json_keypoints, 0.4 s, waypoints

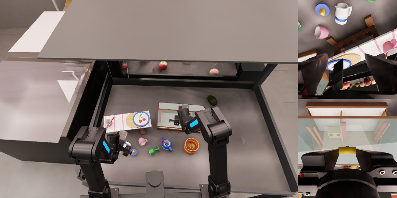R 431 -177 237, 62 -7 -78, 13 99 1, 38. L 287 210 223, 55 -8 -83, 38 91 17, 67. Camera -84 30 1219, 57 0 -82, -3 -100 -2
{"right": {"points": [357.4, -168.0, 330.9, 427.7, -205.7, 236.6, 435.1, -148.2, 237.0]}, "left": {"points": [221.3, 219.1, 322.5, 303.8, 249.1, 229.9, 270.4, 170.3, 215.3]}}

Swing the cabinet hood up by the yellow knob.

{"right": {"points": [463.9, -183.6, 428.5, 541.7, -217.3, 340.5, 548.0, -171.5, 340.6]}, "left": {"points": [280.9, 210.4, 217.6, 347.4, 235.0, 111.7, 301.5, 163.2, 101.0]}}
